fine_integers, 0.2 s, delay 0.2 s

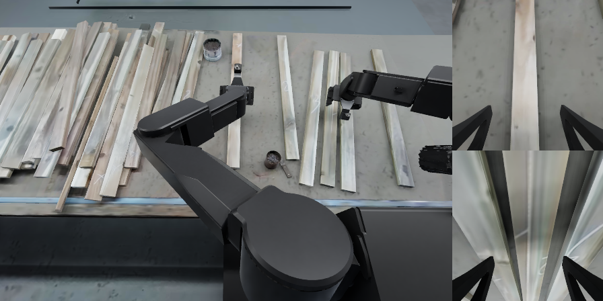R 562 -168 56, 21 -6 -98, 24 97 -1, 76. L 577 247 94, 65 -3 -76, -4 -100 0, 80. Camera -3 277 752, 45 1 -89, 1 -100 -1
56211,-16843,5559,3479,29012,-522,7620,57726,24657,9398,29319,-539,10840,7952

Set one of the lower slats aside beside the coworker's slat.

56509,-16480,4450,3612,28990,-541,6768,57732,24650,9381,29317,-541,10841,8080
